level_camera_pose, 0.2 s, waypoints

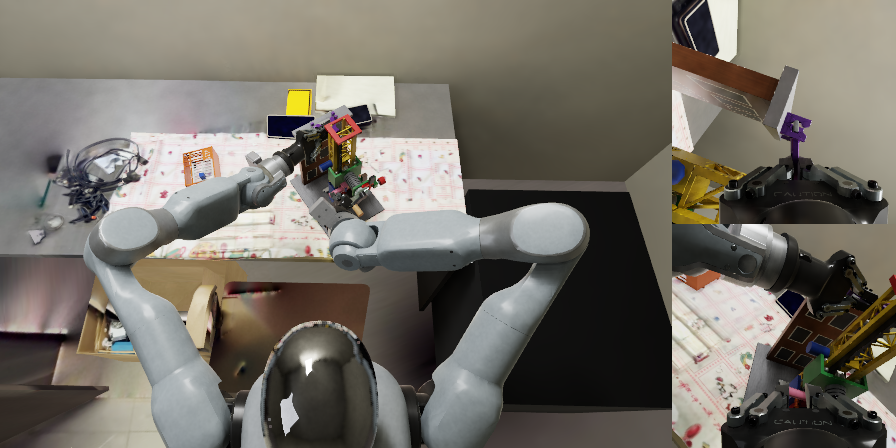R -21 967 533, -17 65 74, 73 -42 54, 18. L -13 927 733, 68 8 72, -19 -94 29, 6. Camera 1221, 0 90 43, 100 0 0
R495742383483565574573458554018 L497732433568508572481406529006

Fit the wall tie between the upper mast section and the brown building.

R495742383483565574573458554019 L497733433568505573490402515000
